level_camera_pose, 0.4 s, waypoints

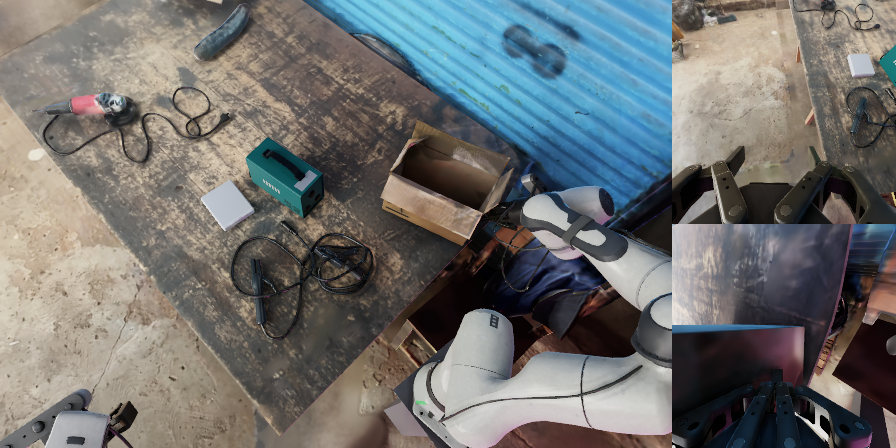R 442 1119 579, -48 82 31, 73 57 -38, 1. L -416 821 14, -29 88 38, 80 0 60, 85. Camera 1222, 0 90 44, 100 0 0
R610780395452582531573557462001 L396705253471588538580500560085

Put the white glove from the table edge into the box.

R607781396452581532571558460001
